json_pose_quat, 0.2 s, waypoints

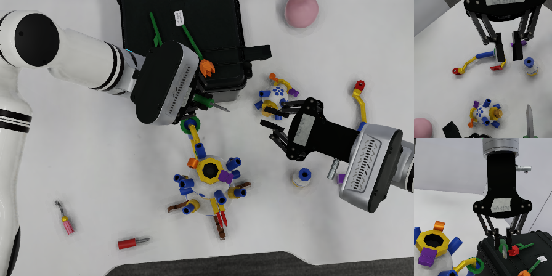R 384 -79 256, 49 73 -47, 87 -36 34, 16. L 426 23 235, 7 -56 -82, -84 41 -36, 13. Camera 160 27 977, 27 -1 -96, -5 -100 0
{"right": {"position": [0.384, -0.079, 0.256], "rotation": [0.149, -0.662, -0.544, -0.493], "gripper": 0.016}, "left": {"position": [0.426, 0.023, 0.235], "rotation": [0.112, 0.466, -0.834, 0.275], "gripper": 0.013}}

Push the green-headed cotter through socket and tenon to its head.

{"right": {"position": [0.384, -0.079, 0.257], "rotation": [0.147, -0.664, -0.543, -0.493], "gripper": 0.015}, "left": {"position": [0.431, 0.011, 0.238], "rotation": [0.121, 0.486, -0.820, 0.279], "gripper": 0.000}}
